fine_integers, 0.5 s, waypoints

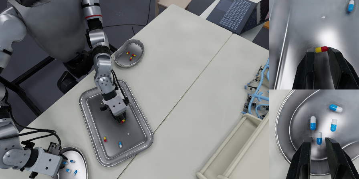R 319 -326 15, 44 23 -87, 46 -89 0, 19. L 372 -91 12, 65 -23 -72, -33 -94 0, 18. Camera 503 -177 563, -28 35 -89, 77 64 1
31929,-32643,1485,-28401,-6990,-7534,1943,37188,-9110,1226,27597,-4750,11126,1752

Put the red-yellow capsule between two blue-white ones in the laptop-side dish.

32002,-32721,5309,-28351,-6959,-7607,2000,36502,-8823,4886,27686,-4818,11082,1334
